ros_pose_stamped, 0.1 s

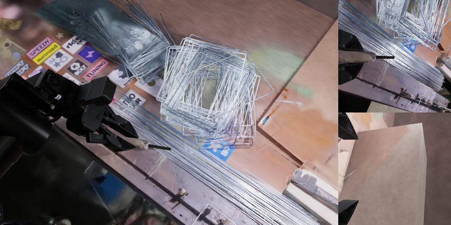R 481 -337 222, 93 25 -28, 26 -96 0, 103. L 341 341 73, 30 -56 -77, -88 -47 0, 22. Camera 103 42 882, 39 30 -87, 62 -79 1
right_pose: {position: {x: 0.4808, y: -0.3371, z: 0.2222}, orientation: {x: -0.793, y: -0.107, z: -0.594, w: 0.079}}
right_gripper: {position: 0.1030}
left_pose: {position: {x: 0.3414, y: 0.3407, z: 0.0726}, orientation: {x: 0.807, y: -0.483, z: 0.292, w: 0.175}}
left_gripper: {position: 0.0220}

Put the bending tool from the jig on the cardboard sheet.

left_pose: {position: {x: 0.3560, y: 0.3222, z: 0.1085}, orientation: {x: 0.798, y: -0.497, z: 0.289, w: 0.180}}
left_gripper: {position: 0.0000}
